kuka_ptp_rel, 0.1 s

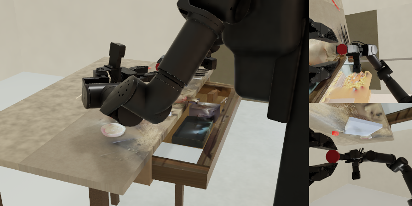R joints -54 -53 76 -82 53 -48 -37, 395 -42 140, 9 100 0, 0 0 100, 34. L joints -18 38 -32 -91 33 -11 -67, 389 23 137, -4 -100 -8, -99 5 -10, 50. Camera -451 999 542, 60 -71 -38, -76 -65 1

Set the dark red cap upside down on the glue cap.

R: GRIP(22.5)
L: PTP_REL {A1 -0.63, A2 -0.73, A3 -0.19, A4 0.97, A5 0.48, A6 0.32, A7 -0.66}
L: GRIP(50.4)
